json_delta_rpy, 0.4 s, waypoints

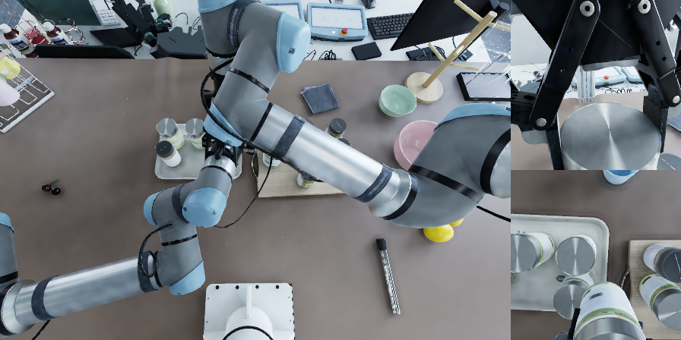R 545 35 254, -14 -1 -99, 4 -100 1, 65. L 548 34 207, 87 -16 -47, -18 -98 0, 66. Camera 197 -10 814, 34 -2 -94, -1 -100 1

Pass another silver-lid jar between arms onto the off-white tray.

{"right": {"position": {"x": -0.9, "y": 1.9, "z": 0.2}, "rotation": {"roll": 0.2, "pitch": 0.1, "yaw": 0.0}, "grip": 0.35}, "left": {"position": {"x": 0.1, "y": 0.0, "z": 0.0}, "grip": 0.30}}
